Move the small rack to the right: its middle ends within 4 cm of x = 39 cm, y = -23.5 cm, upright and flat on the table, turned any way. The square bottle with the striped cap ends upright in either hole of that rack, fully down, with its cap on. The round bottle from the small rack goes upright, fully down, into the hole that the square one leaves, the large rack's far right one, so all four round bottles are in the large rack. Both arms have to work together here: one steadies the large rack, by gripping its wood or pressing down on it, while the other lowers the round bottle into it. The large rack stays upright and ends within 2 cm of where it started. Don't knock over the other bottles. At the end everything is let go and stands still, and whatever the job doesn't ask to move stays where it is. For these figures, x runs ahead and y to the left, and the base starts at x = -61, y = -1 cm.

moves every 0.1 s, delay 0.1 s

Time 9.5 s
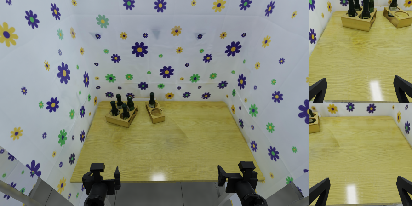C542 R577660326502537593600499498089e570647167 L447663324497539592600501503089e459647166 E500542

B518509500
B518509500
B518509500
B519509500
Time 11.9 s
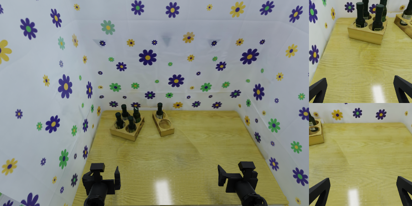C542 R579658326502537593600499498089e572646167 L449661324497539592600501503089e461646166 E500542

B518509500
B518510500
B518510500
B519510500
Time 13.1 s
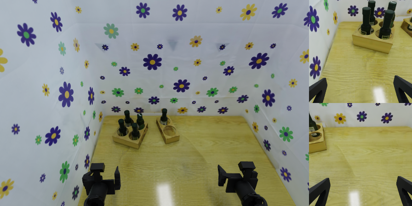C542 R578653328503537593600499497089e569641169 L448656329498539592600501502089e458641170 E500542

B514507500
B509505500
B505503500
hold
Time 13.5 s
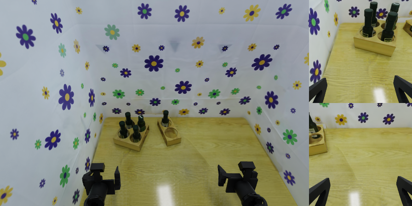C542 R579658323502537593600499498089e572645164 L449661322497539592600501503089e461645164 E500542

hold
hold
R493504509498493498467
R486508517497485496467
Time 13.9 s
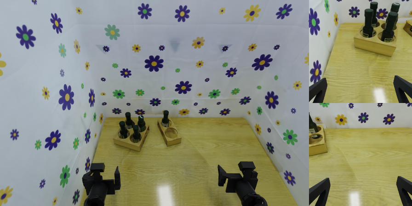C542 R578658323500538592600499500077e576646166 L449661322497539592600501503089e461645164 E500542

R486508524497481493480
R488506526497481492500
R487507525496481493500
R485507525496481494500
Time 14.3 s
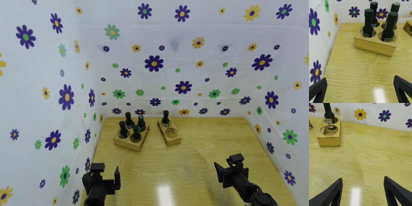C542 R571662331478544587596492528056e591648176 L449661322497539592600501503089e461645164 E500542

R487507525497482493500
R488507525497482493500
R488507525496482493500
R489507526496482493500
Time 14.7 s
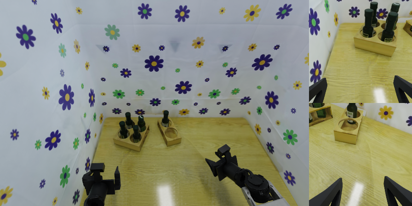C542 R564666339460551576585488552056e606647192 L449661322497539592600501503089e461645164 E500542

R489505527497482493500
R490505527498482493500
R490505527498482493500
R490504527497482494500
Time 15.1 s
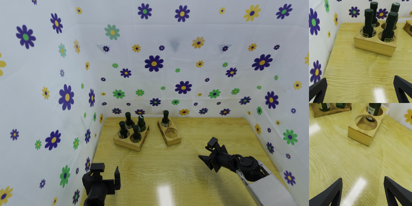C542 R556671348445560558564486575056e618644212 L449661322497539592600501503089e461645164 E500542

R491503526498484494500
R496500522499489496500
R495501522499488496500
R491504519498486495500
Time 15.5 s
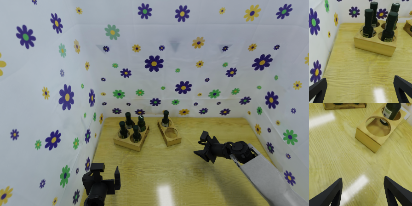C542 R552673354438565545548486587056e622640228 L449661322497539592600501503089e461645164 E500542

R493504517498489495500
R495498522499490496500
R496498516500492498500
R493503519499489496500
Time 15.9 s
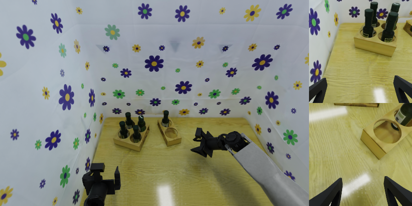C542 R549675359436569535535486593056e621637239 L449661322497539592600501503089e461645164 E500542

R491504518498487496500
R491503518498489496500
R490497524499488497500
R488501522498485496500
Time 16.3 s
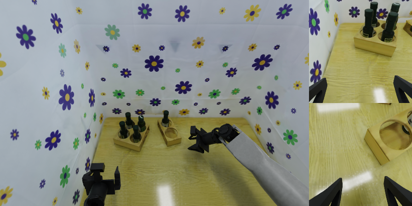C542 R545677363434572521518488598056e618634251 L449661322497539592600501503089e461645164 E500542

R492502520498489496500
R488499522498489497500
R485502521497484496500
R491503518499490496500
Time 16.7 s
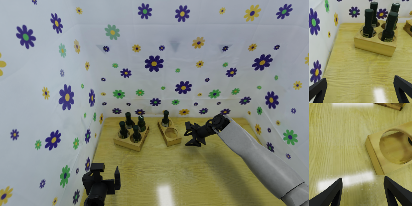C542 R542681369437577505498493600056e612630264 L449661322497539592600501503089e461645164 E500542

R487496519500491498500
R488499516499489498500
R493505516497489496500
R491498513499493498500
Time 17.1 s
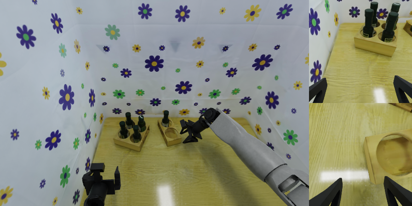C542 R539683374440580494485496599056e604625275 L449661322497539592600501503089e461645164 E500542

R491496511500495499500
R494500508499495499500
R497504507498495498500
R497502508499495498500
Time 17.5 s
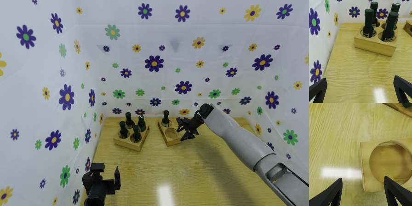C542 R536683377442580489477497597056e598622282 L449661322497539592600501503089e461645164 E500542

R494499508500495499500
R493498508500495499500
R495500506499495499500
R497500504
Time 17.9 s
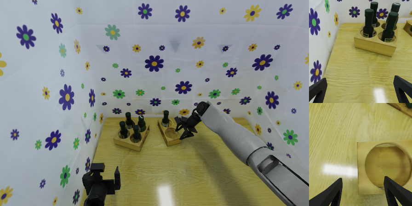C542 R534683380444581484471498596056e593619286 L449661322497539592600501503089e461645164 E500542

R498498503
R500499501
hold
hold
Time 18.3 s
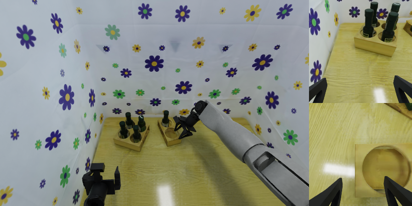C542 R533683380444581483470499595056e591619287 L449661322497539592600501503089e461645164 E500542

R495508498
R488516495
R485520493
R482518492
R486517492
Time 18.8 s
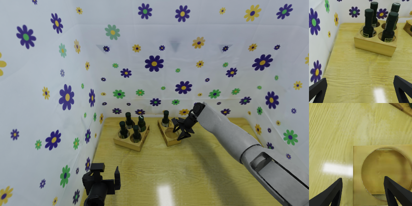C542 R529688379444581484470498595056e589619287 L449661322497539592600501503089e461645164 E500542

R492513495
R494510496
R495509497500500499500
R494509497
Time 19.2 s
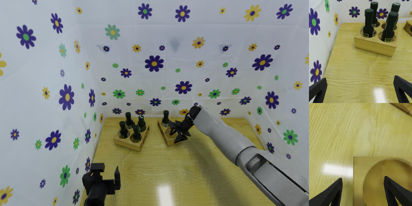C542 R527691378445582484469498595056e586620287 L449661322497539592600501503089e461645164 E500542

R493509496
R492508496
R494508496
R496508496
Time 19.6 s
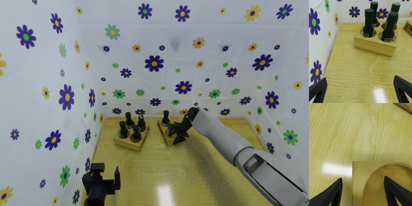C542 R525693377445582484469498595056e585621287 L449661322497539592600501503089e461645164 E500542

R497506497
R498504498
R499502499
R499502499
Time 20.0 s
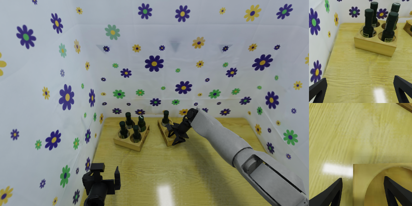C542 R525695377445582484469498595056e584621286 L449661322497539592600501503089e461645164 E500542

R499503499
R499502499
R499502498
R500501499
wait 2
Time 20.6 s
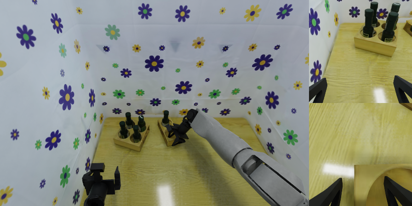C542 R524695376445582483469499595056e584621286 L449661322497539592600501503089e461645164 E500542

hold
R500499500500500500460
R500499500500500500460
R500500500500500500460
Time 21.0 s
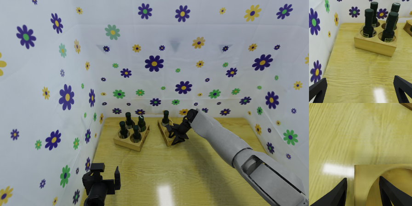C542 R524695377445582483469499595023e584621286 L449661322497539592600501503089e461645164 E500542

R501500500500500500478
R500500500500499500479
R500500500500500500479
R500499500500500500479
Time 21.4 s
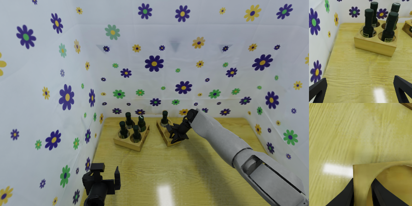C542 R525695376445582483469499595022e584622286 L449661322497539592600501503089e461645164 E500542

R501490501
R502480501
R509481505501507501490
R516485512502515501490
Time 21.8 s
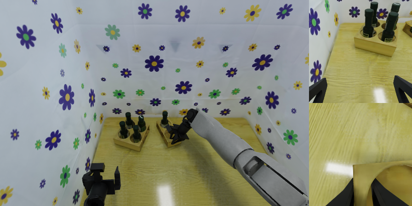C542 R525693375446582483471501596022e587622285 L449661322497539592600501503089e461645164 E500542

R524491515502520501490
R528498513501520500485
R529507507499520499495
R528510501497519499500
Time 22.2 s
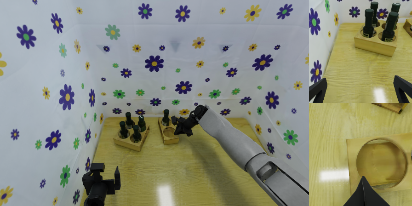C542 R534688383443582502499497600000e594624280 L449661322497539592600501503089e461645164 E500542

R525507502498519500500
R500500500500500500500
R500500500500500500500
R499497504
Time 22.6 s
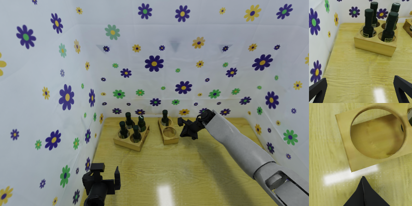C542 R539692382444583506510499600000e598627276 L449661322497539592600501502089e461645164 E500542

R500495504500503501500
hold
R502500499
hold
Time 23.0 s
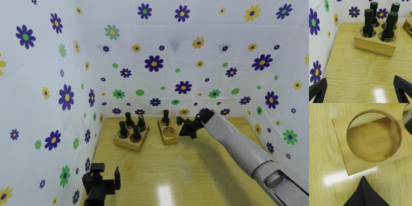C542 R539690384444582509512498599000e597627277 L449661322497539592600501503089e461645164 E500542

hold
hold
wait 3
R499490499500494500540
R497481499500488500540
